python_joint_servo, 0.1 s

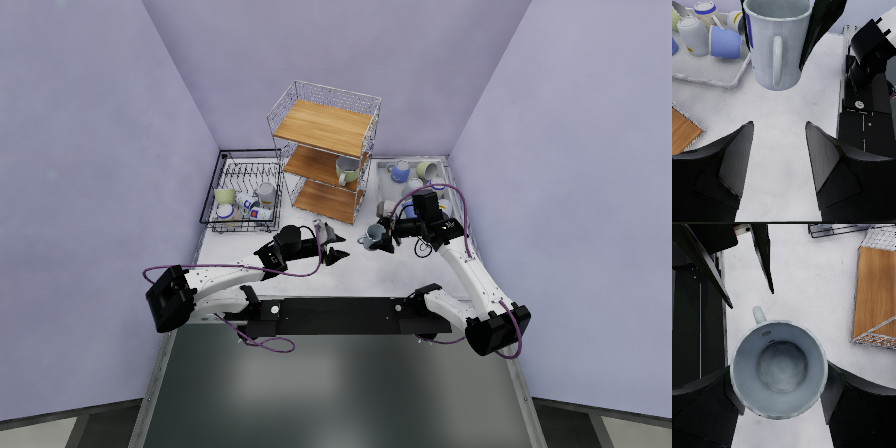R joints 18 56 54 -46 -53 -41, 181 -122 238, 14 89 -44, 99 -15 1, 63. L joints -55 62 30 26 21 3, 157 -27 220, 22 -97 -13, -97 -22 -2, 49. Camera -181 -1 956, 50 0 -87, -1 -100 -1
right.servo_j([0.309, 0.975, 0.950, -0.797, -0.933, -0.713])
right.gripper.move(0.063)
left.servo_j([-0.968, 1.074, 0.519, 0.452, 0.372, 0.059])
left.gripper.move(0.049)

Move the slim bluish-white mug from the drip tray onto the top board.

right.servo_j([0.309, 0.975, 0.950, -0.795, -0.933, -0.713])
right.gripper.move(0.022)
left.servo_j([-0.983, 1.104, 0.557, 0.430, 0.343, 0.077])
left.gripper.move(0.050)
